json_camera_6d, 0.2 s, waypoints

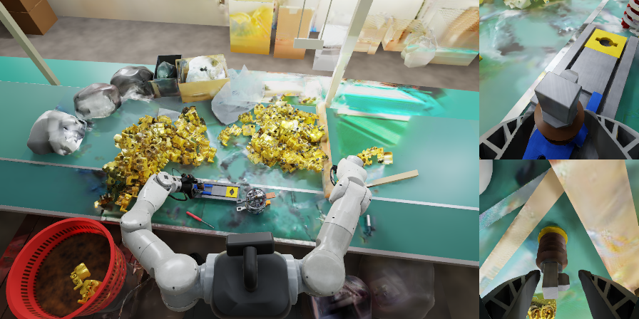R 562 87 1398, 25 22 94, -81 -49 32, 44. L -210 148 1399, 65 15 75, 40 77 -50, 49. Camera 1310, -1 -54 -84
{"right": {"position": [0.562, 0.087, 1.398], "rotation": [-0.533, 0.845, -0.053, -0.809, -0.490, 0.324], "gripper": 0.044}, "left": {"position": [-0.210, 0.148, 1.399], "rotation": [0.648, -0.622, -0.440, 0.399, 0.769, -0.499], "gripper": 0.049}}

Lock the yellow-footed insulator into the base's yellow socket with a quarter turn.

{"right": {"position": [0.562, 0.088, 1.398], "rotation": [-0.522, 0.851, -0.058, -0.817, -0.479, 0.321], "gripper": 0.040}, "left": {"position": [-0.210, 0.148, 1.399], "rotation": [0.644, -0.619, -0.450, 0.390, 0.771, -0.503], "gripper": 0.050}}
